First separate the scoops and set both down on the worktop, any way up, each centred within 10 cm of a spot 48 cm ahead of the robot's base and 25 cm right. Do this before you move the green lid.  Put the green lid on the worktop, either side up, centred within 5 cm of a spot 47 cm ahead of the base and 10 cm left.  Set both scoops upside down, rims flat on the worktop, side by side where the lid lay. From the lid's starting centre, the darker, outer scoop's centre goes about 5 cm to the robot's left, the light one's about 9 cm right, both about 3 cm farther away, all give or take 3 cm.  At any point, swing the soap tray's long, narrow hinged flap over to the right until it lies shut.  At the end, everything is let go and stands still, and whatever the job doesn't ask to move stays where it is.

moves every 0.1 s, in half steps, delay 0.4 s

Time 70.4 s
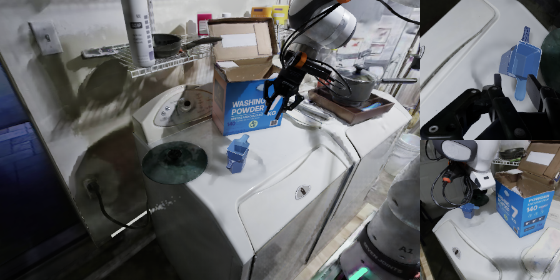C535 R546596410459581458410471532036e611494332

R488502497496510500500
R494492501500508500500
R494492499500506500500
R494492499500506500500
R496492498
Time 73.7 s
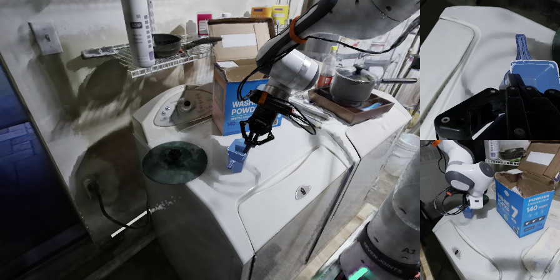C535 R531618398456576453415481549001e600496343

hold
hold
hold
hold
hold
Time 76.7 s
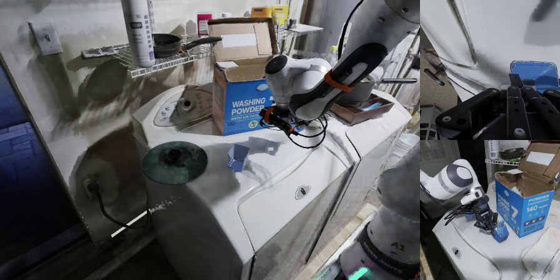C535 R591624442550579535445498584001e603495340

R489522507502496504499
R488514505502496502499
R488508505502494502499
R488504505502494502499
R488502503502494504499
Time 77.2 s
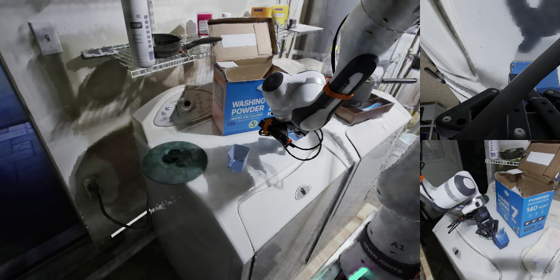C535 R592631442552578536446497584001e601497346

R488502503502496504499
R490502501
R496502500
hold
hold
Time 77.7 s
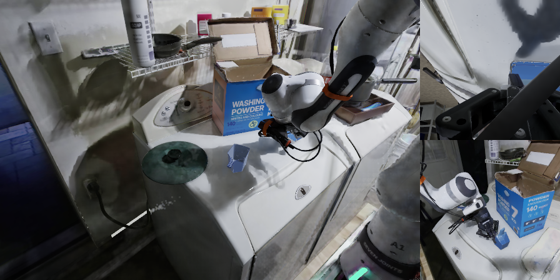C535 R591632443551578537445497584001e600497348

R502502496
R502502496
hold
hold
hold
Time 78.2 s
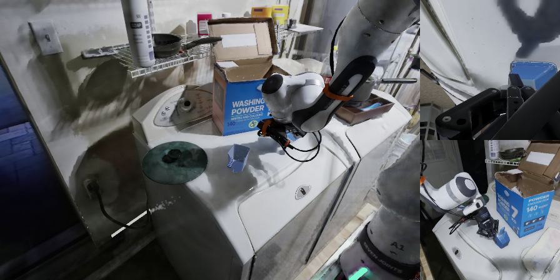C535 R590632443550578538445495583001e600497348

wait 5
R498496500500500500527
R498496500500500500527
R498496500500500500526
R498496498500500500516
R487478491500500500507
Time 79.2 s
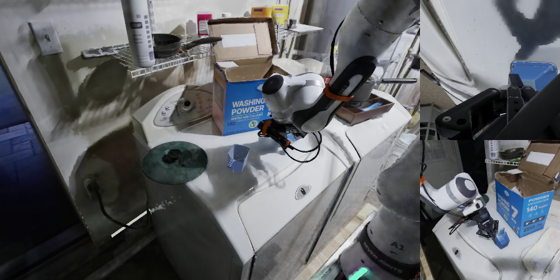C535 R591633443550578537445495583001e600497348

R476460482
R446434461498496500508
R426414441494492497508
R398418424487484495506
R383430413483478494500
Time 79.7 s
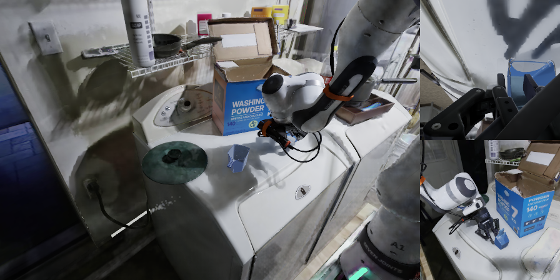C535 R590632443549578538445495583028e600497346

R376448410479472494500
R375462412477468494500
R375468416475466494500
R371468420475466492500
R368468425475466492500
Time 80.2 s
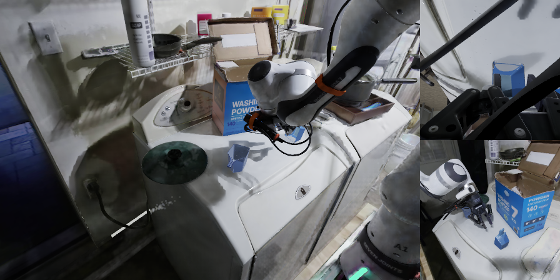C535 R571620435545580539438496578036e601495336

R362468427477466492500
R360470428477466494500
R358472428477466494500
R360478430477466492500
R361484434477466492500
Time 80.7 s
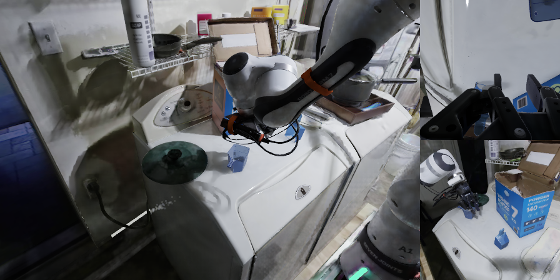C535 R547614419538584539422505563036e600494330

R397512456479474492500
R432540479483482492500
R467542495485490493500
R482534502487494493500
R484518504492496497500
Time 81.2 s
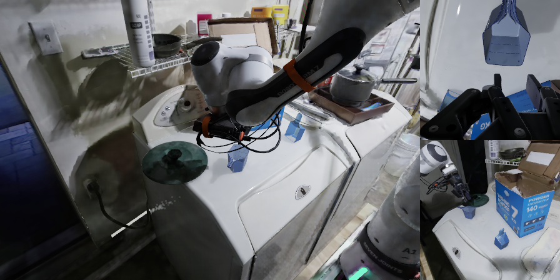C535 R522608406529587540411510544036e596495330

R486508505494496497500
R488504505494498499500
R490504503494498499500
R492506503
R496506500
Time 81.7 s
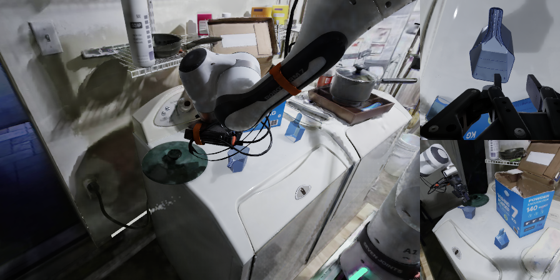C535 R517613404529588538409514539036e592496334

R498504498
hold
R502498496
R504498496
R504496496
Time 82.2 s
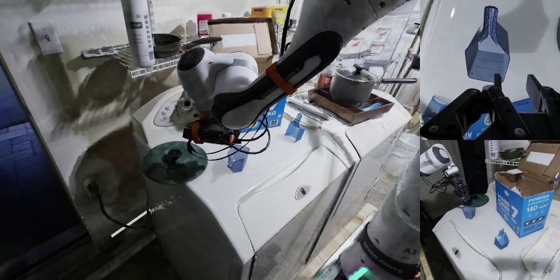C535 R515613405529589536408515537036e591496335

R504498498
R502496498
R502498500
hold
hold
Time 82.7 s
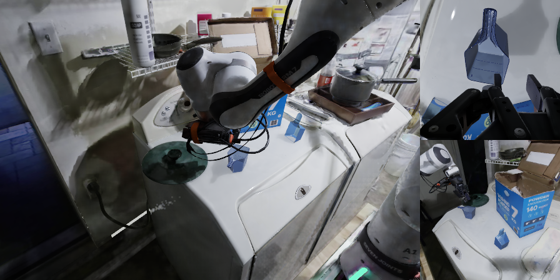C535 R515614405529589535408516537036e590496336

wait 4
R509516507
R516536517
R525560526
R527582533502500500500
R526588536
R521588534
R510564523
R501542514
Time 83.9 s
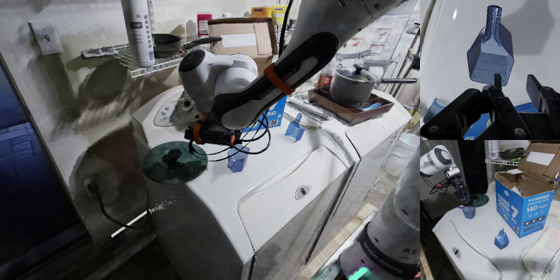C535 R518616406530589535409517538036e590497337

R497524508
R494514505
R495510507504498504464
R495510507504498504464
R498512504502500504466
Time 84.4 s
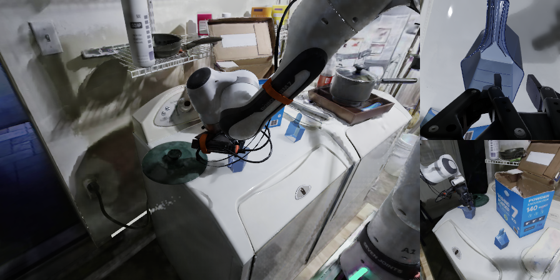C535 R521627410532589534409518538036e587499342

R500512500502500502477
R502508498500500500487
R500504496
R500502496
R500502496
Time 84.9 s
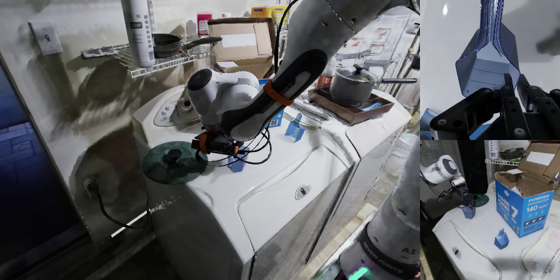C535 R521628411530589535409515538003e586499343

R500502496
R500502496
R500502496
R500502496
hold
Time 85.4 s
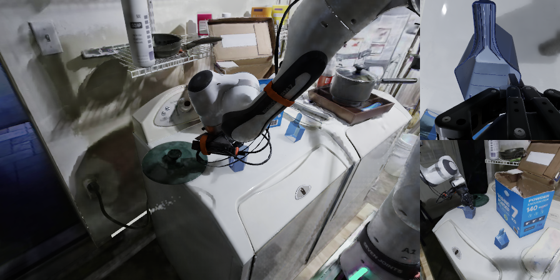C535 R521628412530588536409515538002e586499343

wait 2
R502480498
R502456498
R510430503491482487498
R521406512483462472498
R534410523471440455498
R541428528462424443498
R545456530452416439498
R547476531443412435498
R550488537437412434498
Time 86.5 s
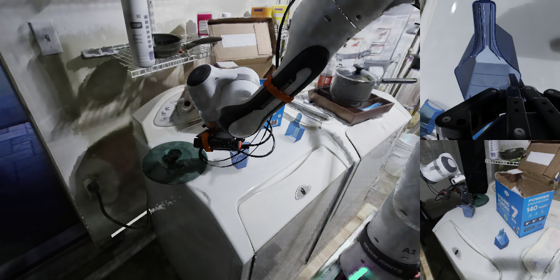C535 R523623411533588534407524528002e587498341

R551494545435414434498
R556496553431414437498
R560496560429416437498
R569494567425418437498
R575494571422420440498
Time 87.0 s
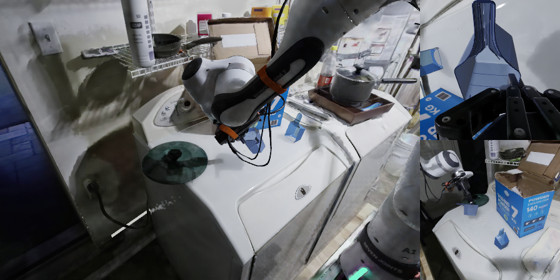C535 R532618414549582530425557468002e586499343

R584496576418424442498
R592498579418428444498
R595500581427440451498
R594502579438450458498
R575512567455466470498
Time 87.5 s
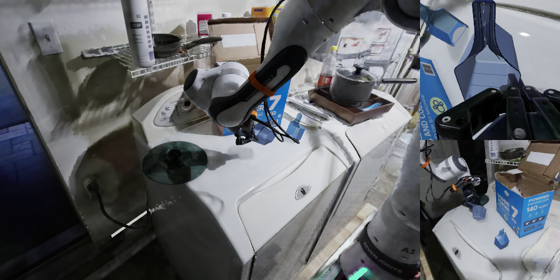C535 R547621422567570523485544411002e582503351

R556522555468476479498
R528526539481486488498
R509528531489490493498
R497524528496494498498
R493520529
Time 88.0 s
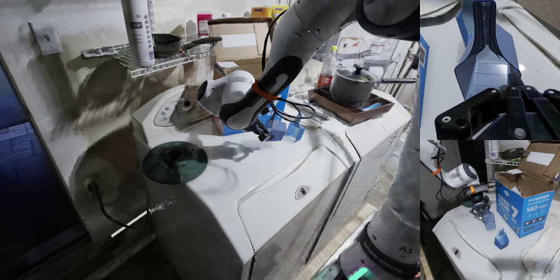C535 R563625432577561520518509402002e581507359

R493506529
R493496529
R495492527
R495492527
R495492527
